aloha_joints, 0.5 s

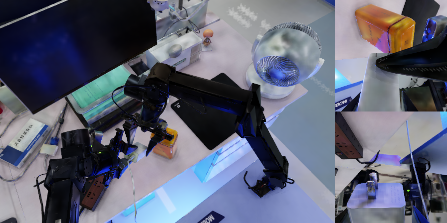R joints 36 125 125 -83 -44 99, 292 46 191, -35 61 -71, -88 -48 2, 57. L joints -20 89 75 -48 39 -54, 284 69 202, 6 -74 -67, 35 -61 71, 31. Camera 14 131 858, 43 -29 -85, -56 -83 0
[-0.350, 1.547, 1.302, -0.834, 0.674, -0.943, 0.36, 0.632, 2.185, 2.173, -1.443, -0.776, 1.725, 0.65]

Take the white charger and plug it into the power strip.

[-0.351, 1.546, 1.303, -0.828, 0.687, -0.944, 0.00, 0.595, 2.145, 2.186, -1.473, -0.799, 1.673, 0.67]
